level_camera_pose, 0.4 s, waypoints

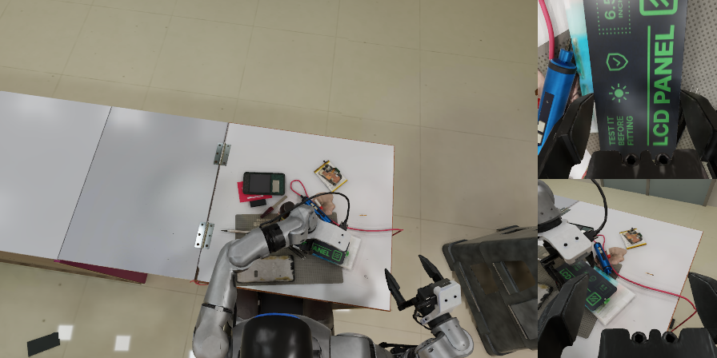R 319 807 97, -35 27 90, 94 4 35, 84. L 143 981 192, 27 96 -11, -38 0 -92, 72. Camera 1017, 2 94 35, 100 -2 0
R580702274465527590594504535084 L536745298527596489462500408072

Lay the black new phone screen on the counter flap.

L536745298528595488462499408065
